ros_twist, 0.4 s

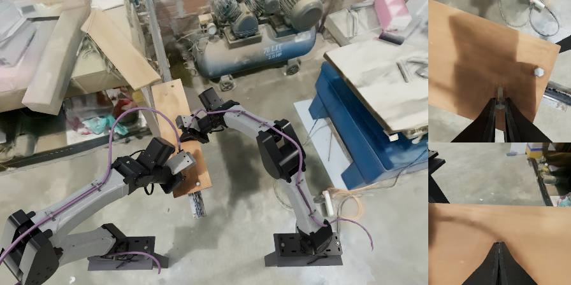R 363 110 814, -24 83 -51, 96 29 1, 0. L 209 108 838, 25 -39 -88, -82 -57 2, 9. Camera -90 -15 1625, 47 1 -88, -2 -100 -2

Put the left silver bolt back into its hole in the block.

right_twist: {linear: {x: -0.001, y: 0.002, z: 0.007}, angular: {x: 0.05, y: -0.02, z: 0.02}}
right_gripper: {position: 0.000}
left_twist: {linear: {x: -0.011, y: 0.012, z: -0.021}, angular: {x: 0.00, y: 0.00, z: 0.00}}
left_gripper: {position: 0.000}
